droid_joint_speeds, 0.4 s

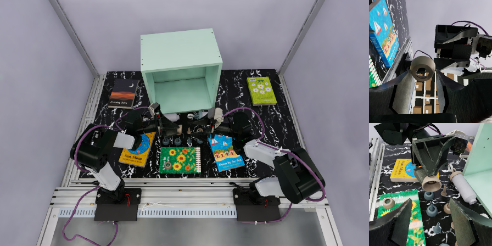R joints 25 77 27 48 -53 -4, 248 -33 200, 19 98 -1, 98 -19 4, 55. L joints -19 98 29 63 57 -85, 262 42 168, 24 -97 -5, 2 -5 100, 36. Camera -170 -14 957, 51 3 -86, 1 -100 -2

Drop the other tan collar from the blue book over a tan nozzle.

[0.55, 0.02, 0.49, -1.23, 0.54, -0.51, 0.36, 0.02, -0.29, 0.53, -1.78, -0.10, 1.39, 0.73]
